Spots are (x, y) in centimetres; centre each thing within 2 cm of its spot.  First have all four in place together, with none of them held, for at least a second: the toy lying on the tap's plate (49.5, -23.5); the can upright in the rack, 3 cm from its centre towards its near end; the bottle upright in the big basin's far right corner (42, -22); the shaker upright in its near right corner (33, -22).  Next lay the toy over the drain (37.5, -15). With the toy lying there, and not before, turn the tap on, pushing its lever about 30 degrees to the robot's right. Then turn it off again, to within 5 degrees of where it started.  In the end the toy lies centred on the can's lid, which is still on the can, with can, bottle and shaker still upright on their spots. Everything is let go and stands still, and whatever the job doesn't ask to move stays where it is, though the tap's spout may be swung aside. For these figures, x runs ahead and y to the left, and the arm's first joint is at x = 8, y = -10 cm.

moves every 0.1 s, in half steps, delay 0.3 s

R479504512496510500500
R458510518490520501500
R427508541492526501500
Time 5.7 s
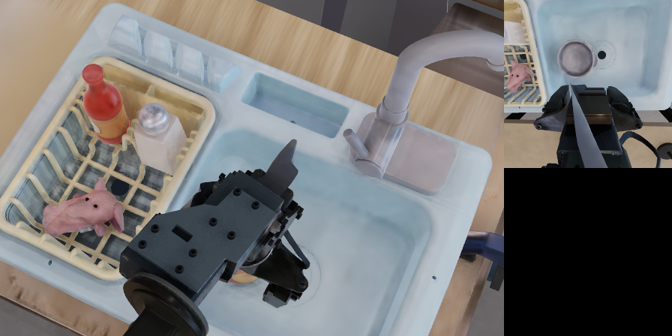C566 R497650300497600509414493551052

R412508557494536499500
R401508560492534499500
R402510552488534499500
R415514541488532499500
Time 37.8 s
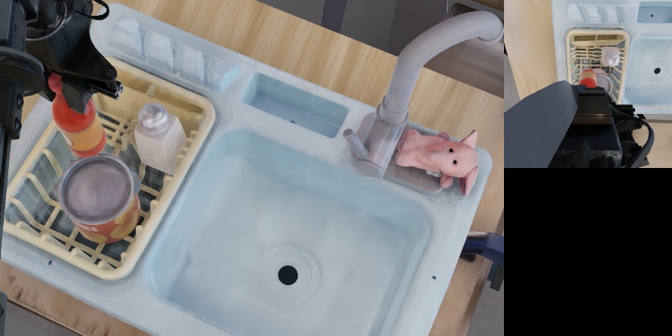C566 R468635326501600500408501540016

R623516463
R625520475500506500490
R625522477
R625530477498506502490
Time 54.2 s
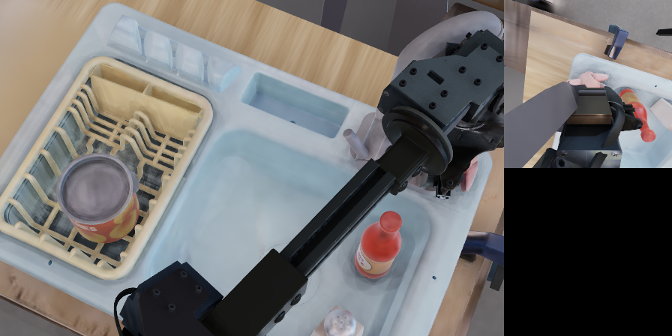C566 R539658327501600505513495599037

R502484504502500498490
R504470502
R500458500
R500458502
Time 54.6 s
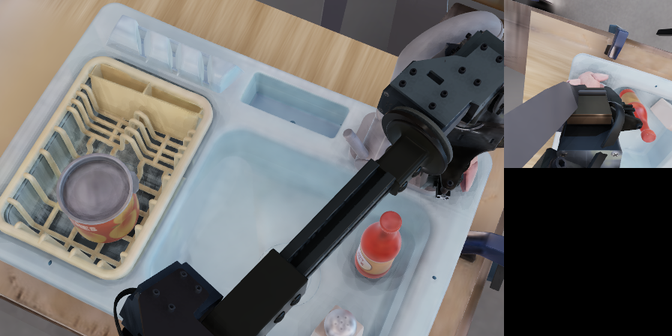C566 R539658327501600505513495599037

R502464502
R500472502
R500478502
R500490500
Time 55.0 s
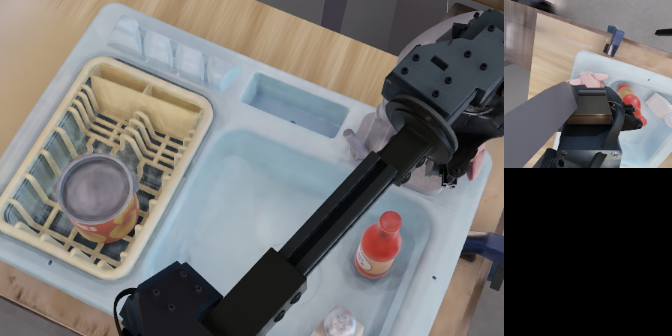C566 R539650327502600506513494599037

hold
hold
hold
hold
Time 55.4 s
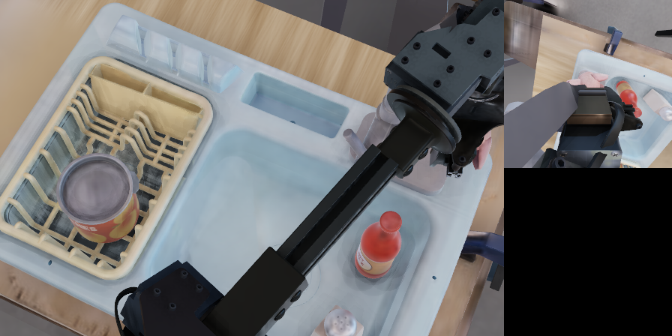C566 R538647327502600507513493599037

R491492475498488502490
R479484448496476504490
R463474428498466502490
R454466423500460500490
R444472436500458500490
R436486455500454500490
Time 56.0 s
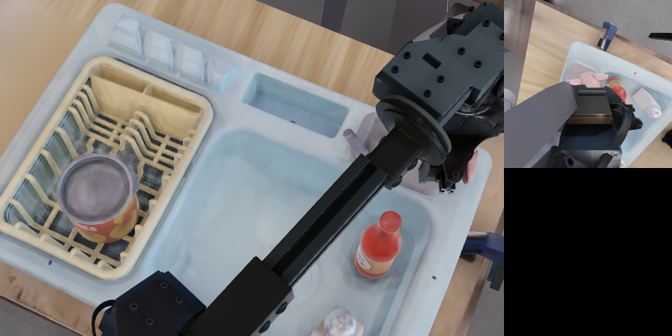C566 R532645318499600503493497600037

R433500465498450502490
R433508469498450502490
R438522477498450502490
R443532484498450502490
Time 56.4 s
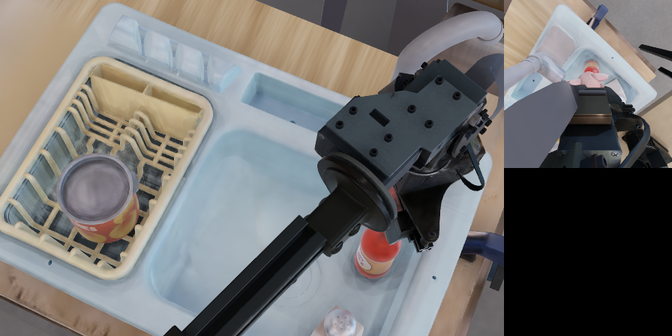C566 R522643309497600501465498593037

R450552495496450502490
R458570502494450503490
R468578503496458504490
R474578501496468502490
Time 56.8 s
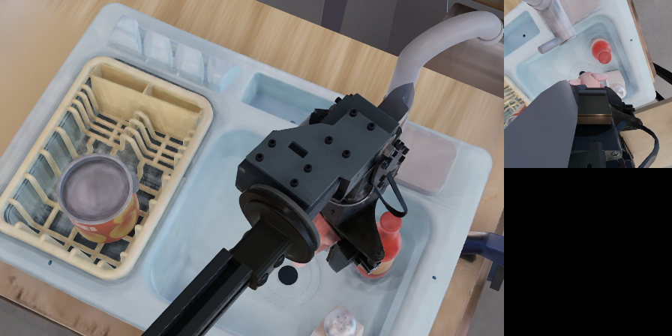C566 R511650306496600498434499575037

R484574498496482502490
R492568497498494502490
R496552496
R496540496
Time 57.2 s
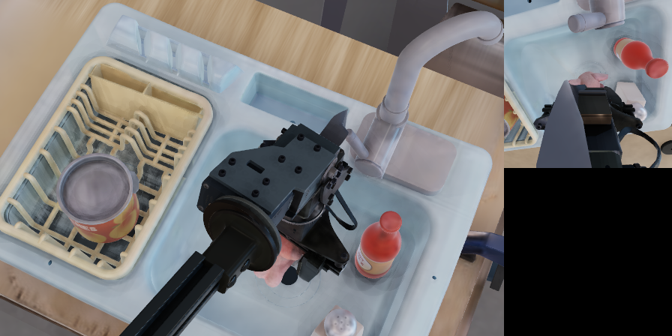C566 R506666307497600495419500558037

R498528496
R498526496
R498516498
R498508498
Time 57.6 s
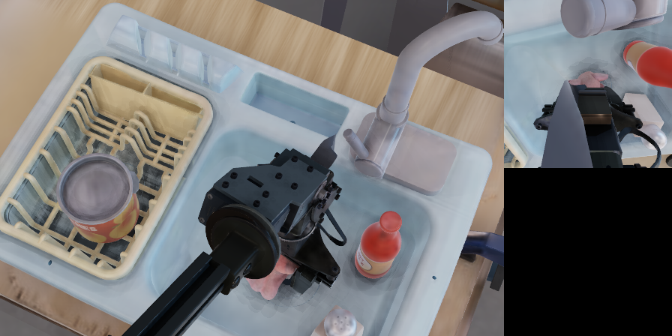C566 R506673307496600495419500558037

hold
hold
hold
hold
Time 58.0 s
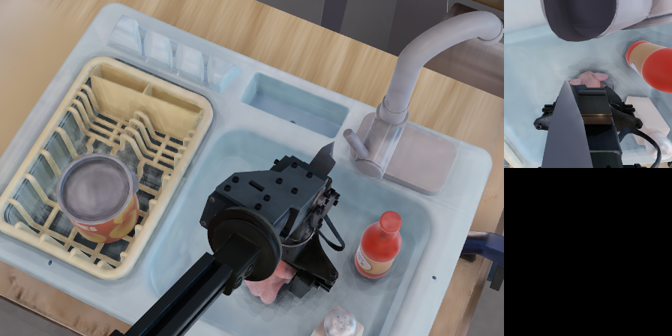C566 R506675307496600495419500558037

hold
hold
R500500500500498500516
R502500500500498500516
R500500500500500500513
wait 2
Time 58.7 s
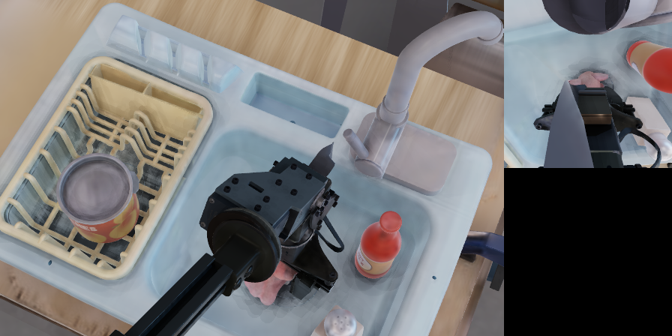C566 R506675307496600494418500557050

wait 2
R504488504502500498500
R507478509504500496500
R505454507
R502434502
R513410511507500495500
R521400514509500495500
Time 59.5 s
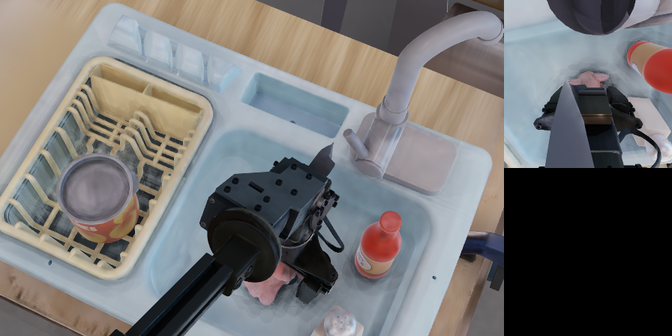C566 R505673306495600493418500557051

R527408529526492487486
R530420543542484478486
R537426548545484477481
R541430551545484477487
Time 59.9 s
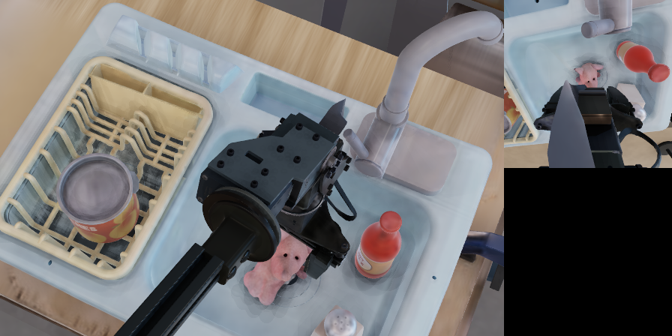C566 R508656310499600500416500554045

R537458548532490483490
R533480546517496492500
R522496542506496497500
R510508537502496498500
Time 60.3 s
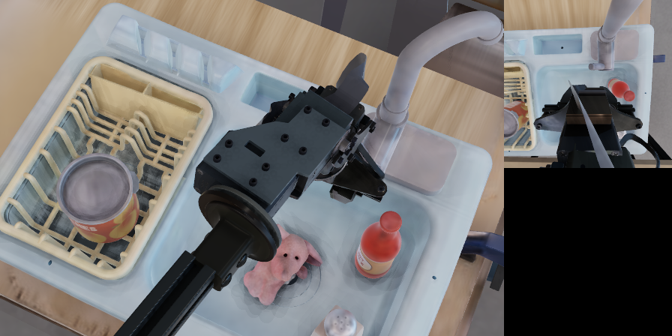C566 R515644319513595528410499544025

R504504523
R503498510
R502494504
R500494504
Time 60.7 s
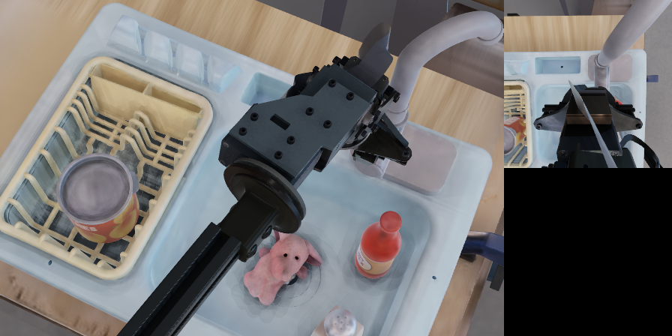C566 R518645325514594531410499543023

R500494504
R500494504
R500496504
hold
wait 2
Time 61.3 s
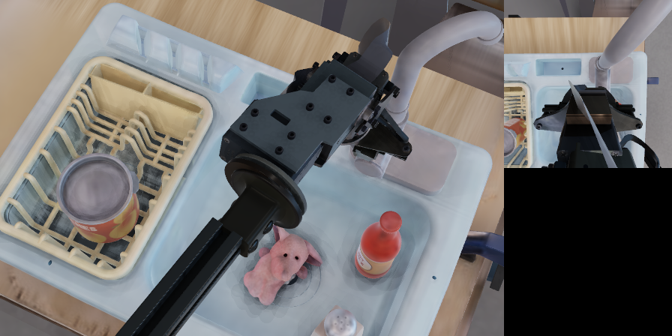C566 R518645326514594532409499542023

hold
R513500493
R524500486500502500500
R526502487
R526502487
R521502488
R522504486
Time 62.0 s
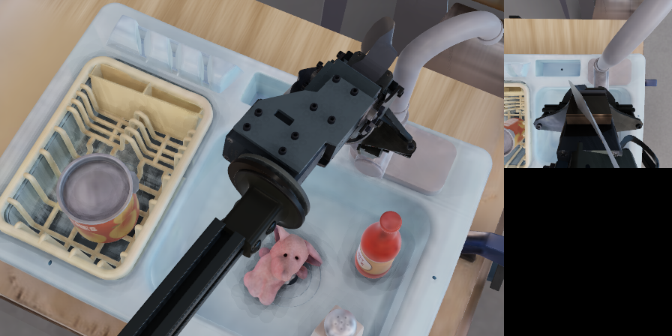C566 R520644325515594532409500542023

R513502491
R507502495
R502502496
R502502496
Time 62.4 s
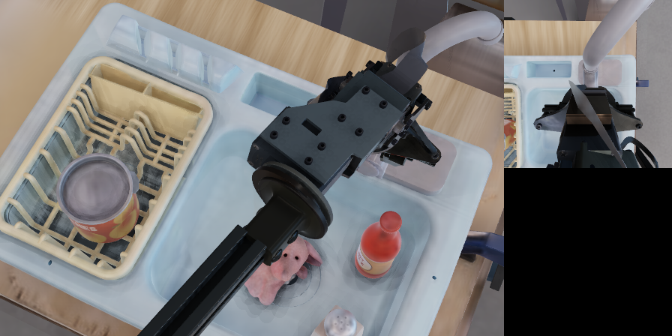C566 R524644324515593533409500542023

R500502496
R500502496
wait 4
R488504503
R473502507496500500500
R471500511
R470498513
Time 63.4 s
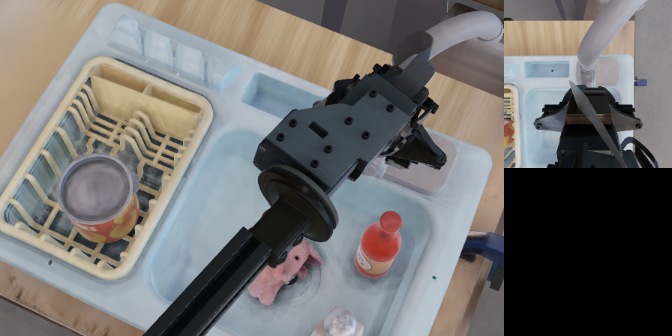C566 R524644324515593533409500542023

R473498511
R475498509
R483500506
R492500501
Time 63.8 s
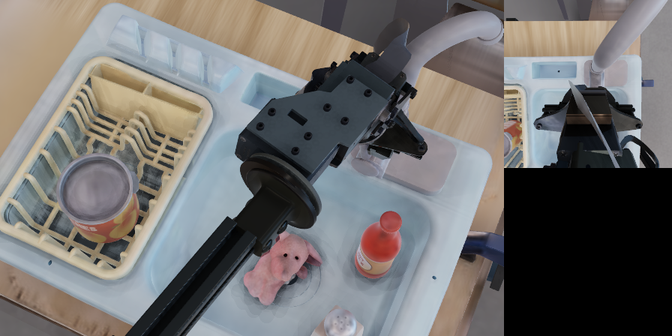C566 R520644326515594532410499543023

R496498498
R496498498
R496498500
R496498500
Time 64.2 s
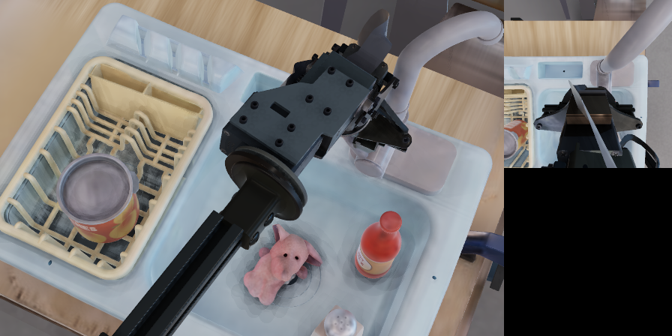C566 R518644327514594532409499542023

hold
hold
hold
hold
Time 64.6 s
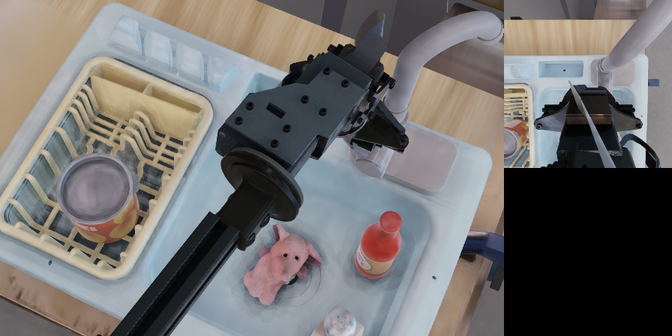C566 R518644327514594532409500542023

R508500501502498500500
R520496500
R521498496
R517500496
R512500499
R506500501
hold
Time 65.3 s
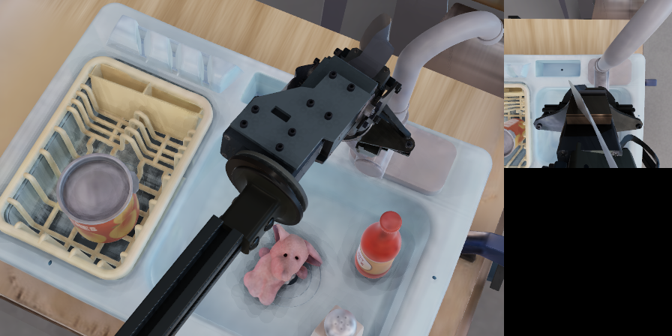C566 R520644326515594531409501542023

R504498502
R504500500
hold
hold
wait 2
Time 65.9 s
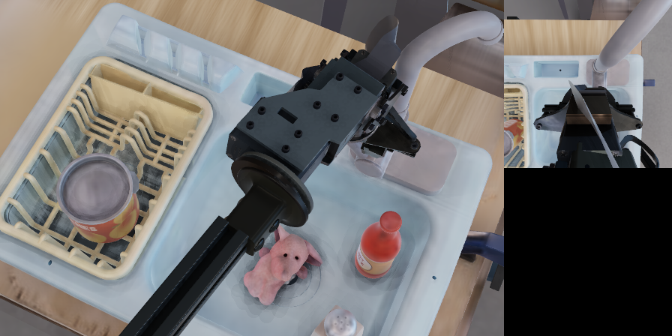C566 R520644326515594532409500542023

hold
R498502496
R497502494
R497502494
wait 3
R494508501500500502500
R491516505500498502500
R498512502
R504508496498502500500
R508498501500502500500
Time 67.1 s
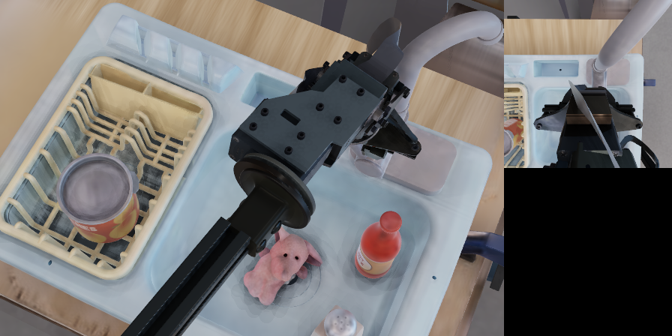C566 R520645326514594532409499542023

R512492501504502498500
R510494503
R504500500
hold
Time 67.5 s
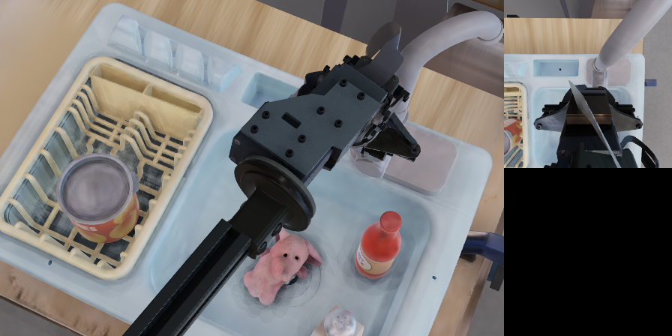C566 R520645325514594532409499542023

hold
hold
R504500502
R504498502
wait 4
R494492501500498498500
R486484503500494498500
R477488473500498500500
